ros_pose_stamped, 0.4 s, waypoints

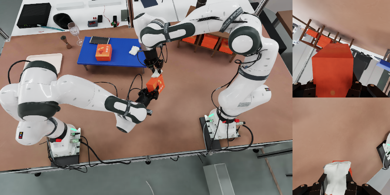R 282 -121 242, -39 -25 -89, -47 -78 42, 37. L 196 -94 203, 78 -59 -19, 47 77 -43, 50. Camera -320 -10 1136, 43 -3 -90, -10 -99 -2
right_pose: {position: {x: 0.2820, y: -0.1207, z: 0.2424}, orientation: {x: 0.929, y: -0.281, z: -0.157, w: 0.180}}
right_gripper: {position: 0.0370}
left_pose: {position: {x: 0.1959, y: -0.0935, z: 0.2031}, orientation: {x: 0.074, y: 0.769, z: -0.331, w: 0.542}}
left_gripper: {position: 0.0497}

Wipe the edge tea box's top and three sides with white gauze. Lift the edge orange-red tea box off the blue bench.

right_pose: {position: {x: 0.2042, y: -0.0664, z: 0.2618}, orientation: {x: 0.925, y: -0.286, z: -0.174, w: 0.177}}
right_gripper: {position: 0.0000}
left_pose: {position: {x: 0.1997, y: -0.0934, z: 0.2027}, orientation: {x: 0.071, y: 0.769, z: -0.330, w: 0.542}}
left_gripper: {position: 0.0098}
